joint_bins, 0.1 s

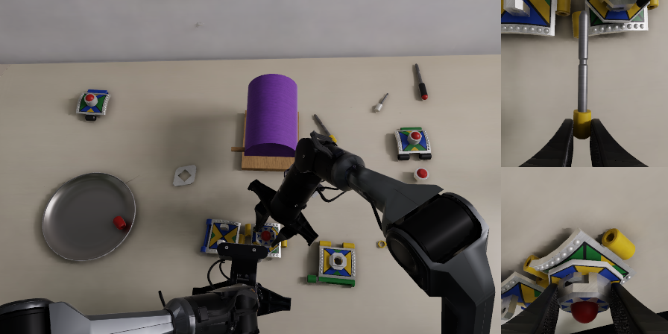R joints 26 122 -77 34 61 57, 250 -14 49, -35 36 -86, -70 -71 -2, 39. L joints -75 97 -51 17 45 -80, 127 34 74, 24 0 -97, -10 -99 -2, 12. Camera 10 -1 872, 43 3 -90, 1 -100 -3

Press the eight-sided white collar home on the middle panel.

129 129 127 128 129 129 0 128 128 128 128 128 128 0
